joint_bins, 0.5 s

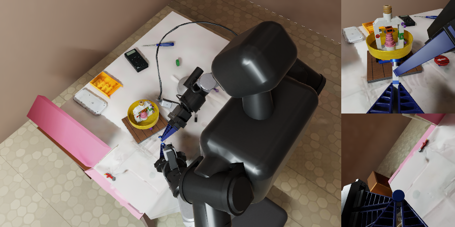R joints -36 -50 58 -110 -109 25 -108, 280 71 146, 11 94 -33, 61 -32 -72, 8. L joints 32 39 -35 -132 -71 11 12, 264 88 132, 84 -48 -26, -50 -87 0, 8. Camera -42 415 1153, 32 -39 -86, -78 -62 -1

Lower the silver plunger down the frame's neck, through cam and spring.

128 128 128 128 128 128 128 0 129 126 130 129 119 124 120 49
